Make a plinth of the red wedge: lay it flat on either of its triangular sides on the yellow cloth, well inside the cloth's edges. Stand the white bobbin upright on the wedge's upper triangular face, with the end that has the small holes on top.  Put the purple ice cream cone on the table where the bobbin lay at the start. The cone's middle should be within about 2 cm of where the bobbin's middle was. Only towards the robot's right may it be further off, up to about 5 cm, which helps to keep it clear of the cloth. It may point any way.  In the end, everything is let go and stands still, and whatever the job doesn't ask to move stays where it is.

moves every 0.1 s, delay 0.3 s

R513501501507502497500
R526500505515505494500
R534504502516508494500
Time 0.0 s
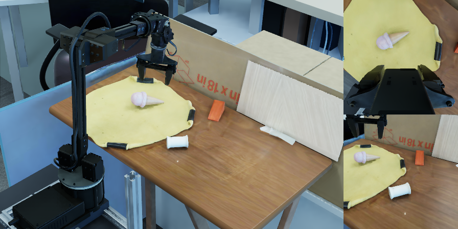C535 R487689555490599512402488517056

R536507501515508494500
R526506501510506496500
R526508501510505496500
R532509503513505495500
R529508500510506496500
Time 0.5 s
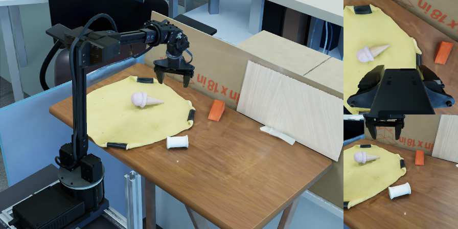C535 R500691556500595532402494521056

R530512500510507496500
R532515502513507496500
R527514500510506497500
R523515500509506497500
R521514502510506497500
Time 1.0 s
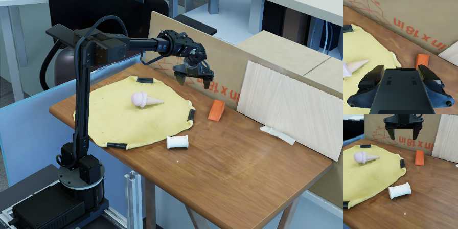C535 R514693559511585551403498525056

R518515500508505498500
R513512499505505498500
R509511500503504499500
R507510502503503499500
R507510502503503500500
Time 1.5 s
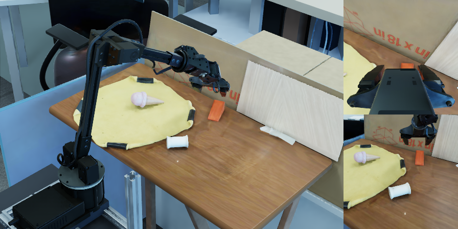C535 R525699560520574564405499530056

R506509500502503500500
R505509500502503500500
R506509500502503500500
R505509500502503500500
R505508499
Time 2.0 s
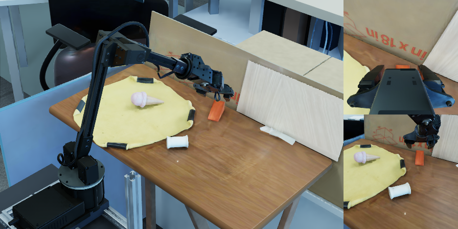C535 R527703561522570568405499532056

R503505499
R503503499
R502501499
R502502499
R502501500
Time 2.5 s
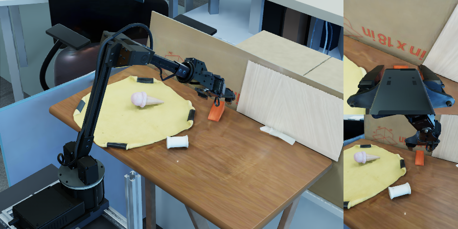C535 R528705561523569569406499533056

R502501499
hold
hold
hold
hold
R498508502
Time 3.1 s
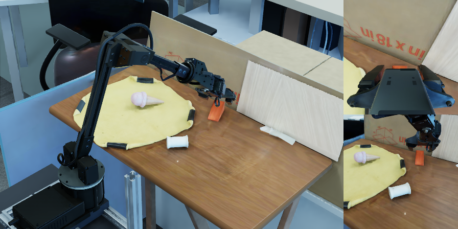C535 R529705561524569569406499534056

R497512504499500500500
R495514504
R496511504498499500500
R496509503
R496508504
R496506504
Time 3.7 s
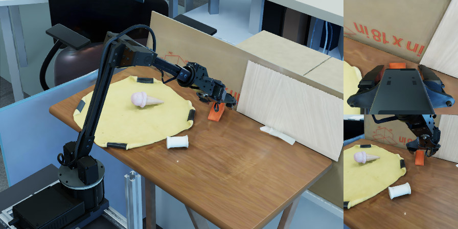C535 R530709561526569568407499537056

R496507504
R496507503
R496506503
R496504503500499500495
R496501504
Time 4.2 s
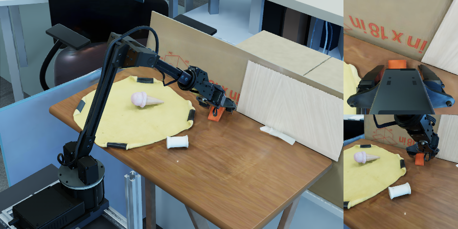C535 R530713561526570567407499537056

R496500504
R497501503
R496501504
R496501503
R497501502499499500466
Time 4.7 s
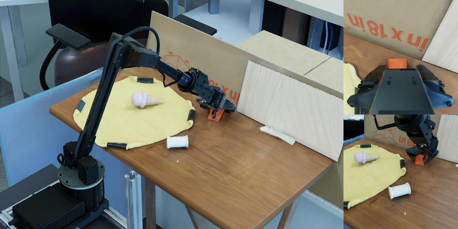C535 R530714561526569567407499537052

R498501502500499500467
R501499500500500500481
R502500498500500500490
R502499499500501500490
R501500499500500500490
hold
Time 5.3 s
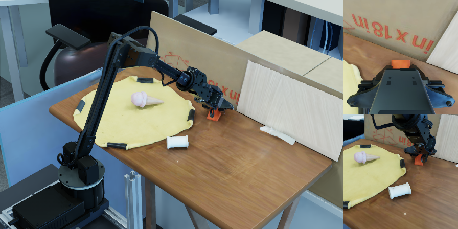C535 R528714562525569568407499536029

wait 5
R498487501495498500490
R496474502490496500490
R495471501487493497490
R489476502485490496490
R485477502485491496490
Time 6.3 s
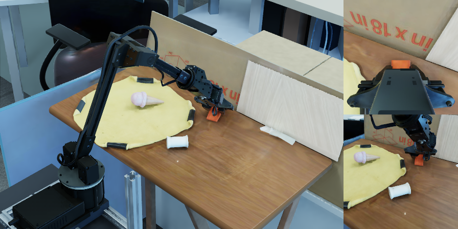C535 R528714561524573564407498537029

R481478501485492497490
R478481500485491497490
R476481500485491497490
R473485498485491497490
R470487496485491497490
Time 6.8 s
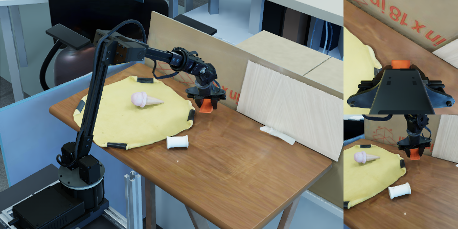C535 R521708557517591537403509521029

R468489495484491498490
R468491496484491498490
R467493496484491498490
R466494495483491499490
R467497495483491498490
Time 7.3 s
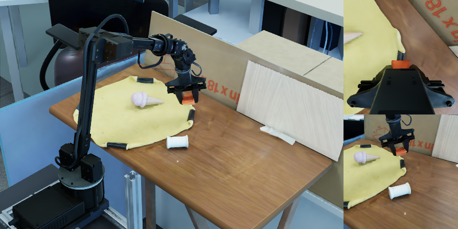C535 R509704555516598513401516504029

R467502494484491498490
R467502493483491498490
R468501494482491498490
R471502496483491499490
R473502498483491499490
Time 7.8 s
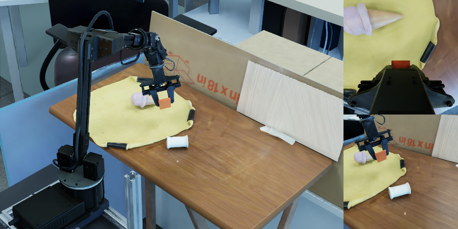C535 R492703550519596482403516482029

R475505497482492498490
R477506497483492498490
R485503501491494499490
R489503502491494498490
R489504500488494498490
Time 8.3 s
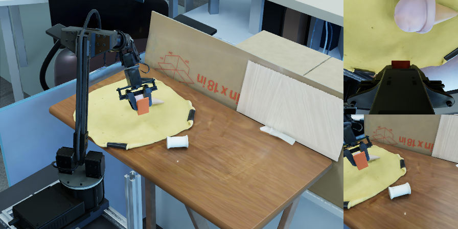C535 R480704546524587457407509466029

R489505500490495499490
R492505501495496499490
R496505502497498499490
R496505501497498499490
R496505501
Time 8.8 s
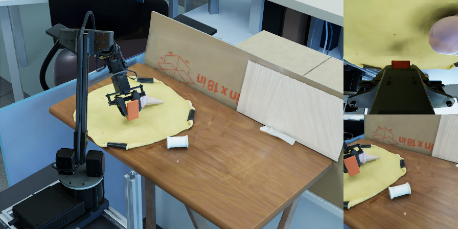C535 R473708545530576442410502456029

R496504501498498499490
R496504501498498499490
R497503501
R498501502
R499499502
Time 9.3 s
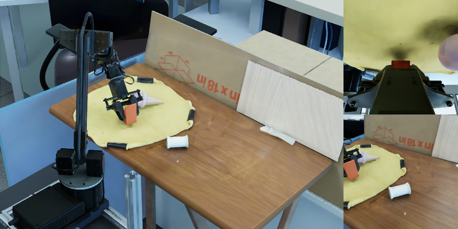C535 R472711545532572439412499453029

R499498502
R499498502
R499499502
R499498502
hold
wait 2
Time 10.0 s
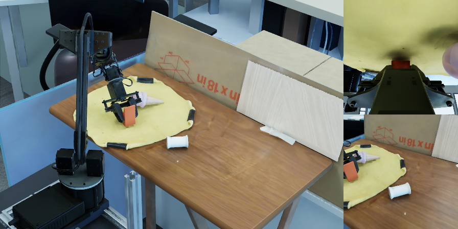C535 R471712545533571438412499452029

hold
hold
hold
R500500500499500500514
R500500500499500500511
R500500500500500500507
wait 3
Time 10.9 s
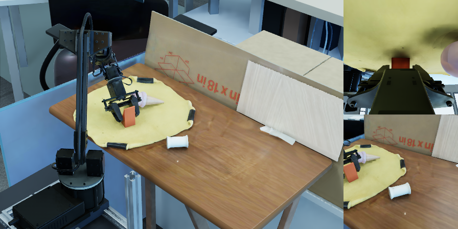C535 R471711545533571438412499452039

R499496501499505500516
R498491503499510500516
R499490504499515500509
R500493502498519501500
R503495501497521502500
R505495501498521501500
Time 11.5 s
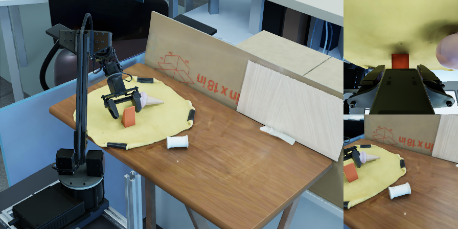C535 R470708546530570436409500458054

R505496500498520501500
R505496500498520502500
R505497500498520501500
R506497499497520501500
R506497499497520501500
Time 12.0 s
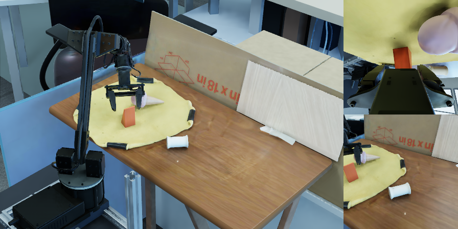C535 R470705548505568427400498491055

R506498499498521501500
R506499499498521502500
R506499499498520502500
R507500498498520501500
R507500498498520501500
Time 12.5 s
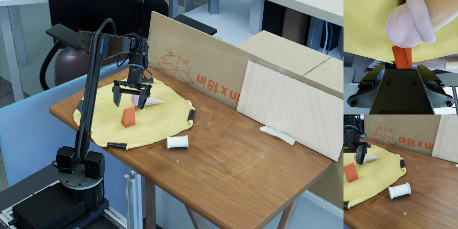C535 R471704548479566428403498526055

R506501497498520502500
R505502497497521502500
R505502497497521501500
R505501497498520501500
R504501496498520502500
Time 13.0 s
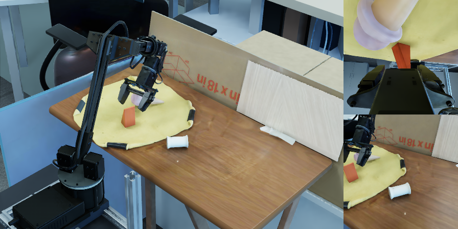C535 R472703549455563437418498557055

R504502497498521501500
R503504496498517501500
R501506496499513501500
R500506496499511501500
R501503497500507500500
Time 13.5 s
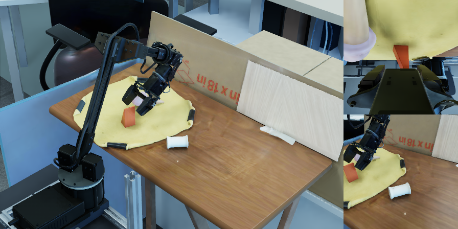C535 R473705548435559452441500581055

R502500498500504500500
hold
R502499499
R502499498
R502499499
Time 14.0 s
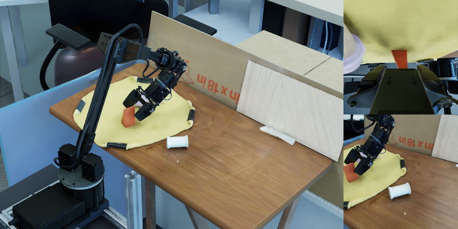C535 R472707547430557458450502586055

hold
hold
hold
hold
hold
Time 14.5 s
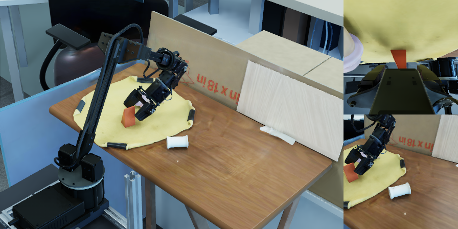C535 R473707547429557459451501587055

R498502499502501500489
R496504499503503500489
R495505497502504500493
R495505497
R495504498
R496503499
R497501500
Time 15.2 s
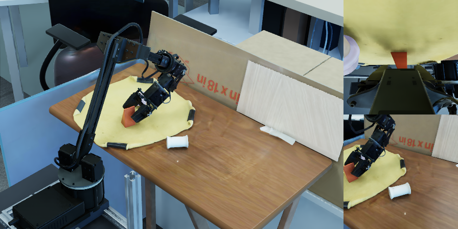C535 R471708546427559464455499589044

R498500500
R498500501
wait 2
R499500500500499501465
R499500500500499501465
R500501500500500500479
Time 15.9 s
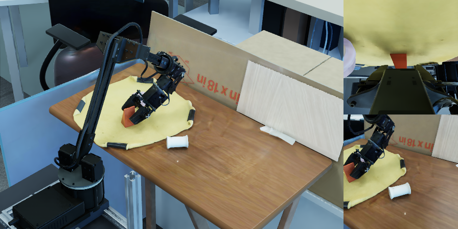C535 R471709546427559465456499590044

R500500500500500500490
R499500500500499500490
R500500500500500500490
hold
hold
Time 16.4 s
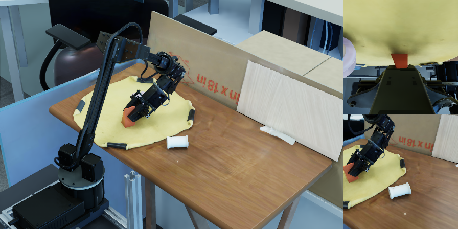C535 R470709546427559465456499590020

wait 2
R501495499502501495490
R501490499504501489490
R500489499506501484490
R500490500507502482490
R498491500507502482490
R498492500507501482490
R498493500507501482490
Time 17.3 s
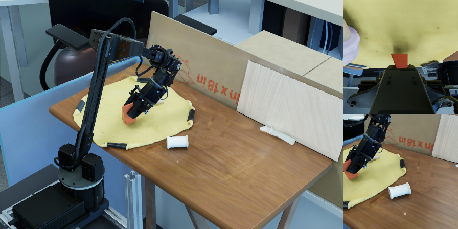C535 R470707546436571472459499591020

R498494500507502482490
R498495500507502482490
R497495499506501482490
R497496499507501482490
R496497500507501482490
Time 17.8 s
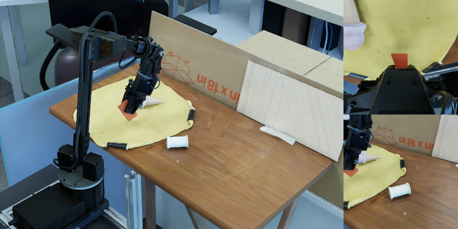C535 R470705546461591483463501593020

R496498500507501482490
R496499500507501483490
R496500500507501483490
R497500501507501482490
R496502500507500483490
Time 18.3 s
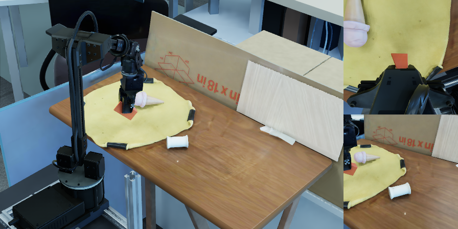C535 R469705546493600494468503595020

R495502501507500483490
R495504500506500483490
R495506500506499483490
R495508500506500483490
R496508500506500484490
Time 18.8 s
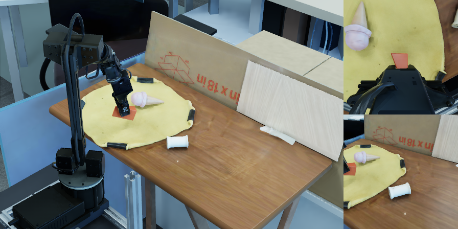C535 R469706546523597504473502596020

R496507500503499490490
R497507499501498495490
R499508500501500495490
R499509500501500494490
R499509499501500494490
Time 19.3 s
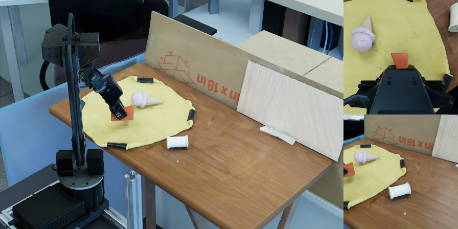C535 R468708546549586515475498597020

R499508498500500496490
R499504499
hold
hold
hold
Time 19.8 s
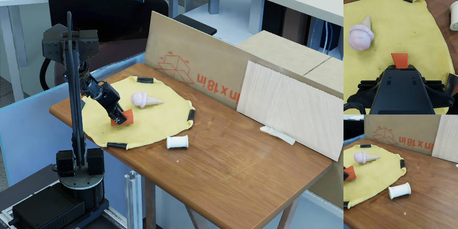C535 R468711546556581517476497597020

R500502500
R500503500
R500502500500499500514
R500501499500500500511
R500501500500500500507
hold
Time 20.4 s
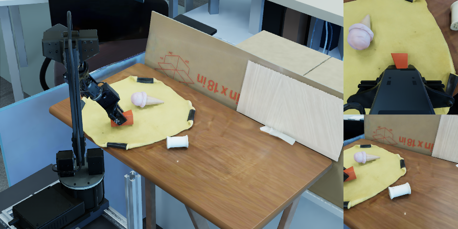C535 R468712546557581517475497597021

hold
hold
R499486498500501500525
R498472496500501501525
R511469486501503502513
R525468480503506503500
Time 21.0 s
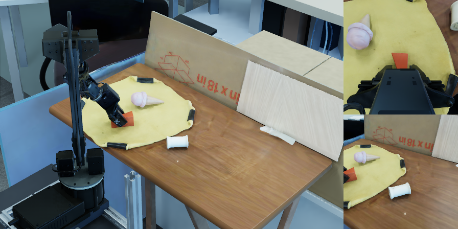C535 R468712546557581516475499597036

R533476478502507503500
R535486478501507502500
R528491483501506502500
R528496483501506502500
R532498482501506502500
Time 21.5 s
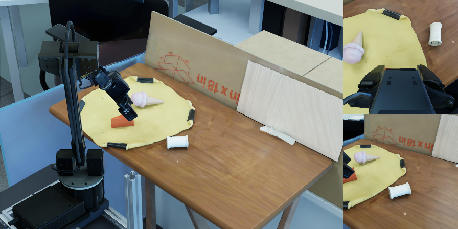C535 R476701539555582513476500597055

R530498483501506502500
R529502484501506502500
R528506485501506502500
R525508485500505502500
R520507488500505502500
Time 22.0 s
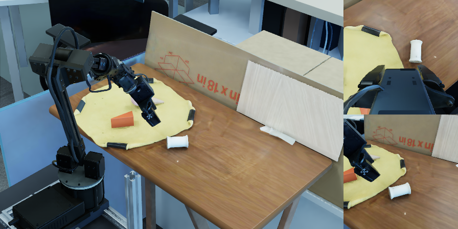C535 R490699531553584509482501598055

R515508491500504502500
R511509493499503501500
R509508495
R507508496
R507506495
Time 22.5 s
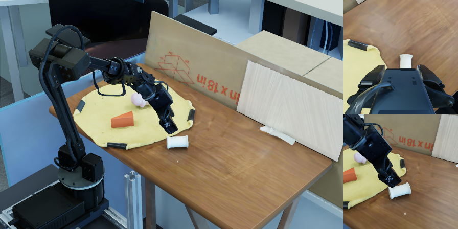C535 R499701527553585509487498599055

R506506495500502501500
R507505495
R506506496
R504504497
R502502497
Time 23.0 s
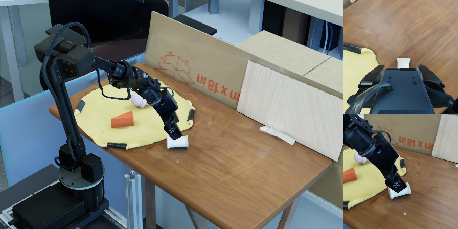C535 R502705526551585508488498599055

R502501497
R502500497
R501500498
hold
hold
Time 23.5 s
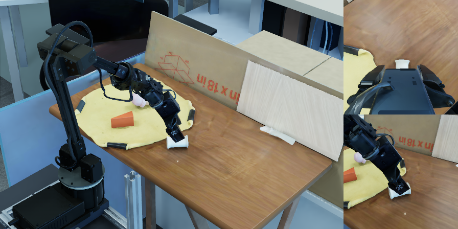C535 R503706525551586507489498599055

hold
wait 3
R501507500500501500500
R500512500
R500512500500501501500
R500510500500501501495
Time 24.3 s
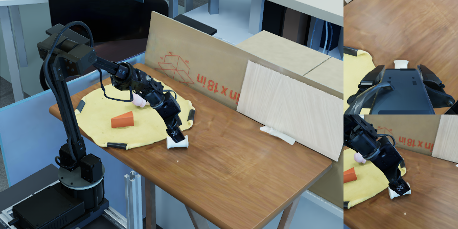C535 R504706525551586507489498599055

R500509500500500500495
R499508500
R500506500
R500506500
R500507500
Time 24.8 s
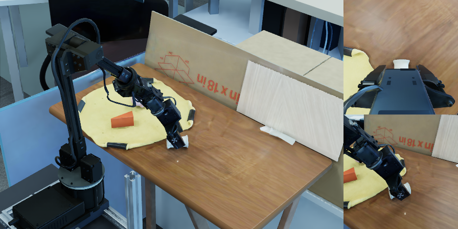C535 R504711525552585507492497600050

R500505500
R500502501500500500495
R500500500500500500495
hold
hold
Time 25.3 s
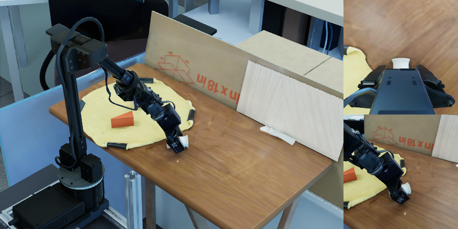C535 R504714525552585506491498600049

hold
hold
R500500500500500500468
R500500500500500500468
R500500500500500500481
R500500500500500500489
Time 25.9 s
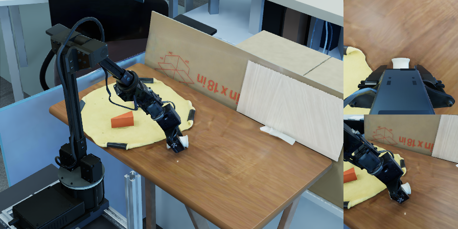C535 R504714525551585506492498600039

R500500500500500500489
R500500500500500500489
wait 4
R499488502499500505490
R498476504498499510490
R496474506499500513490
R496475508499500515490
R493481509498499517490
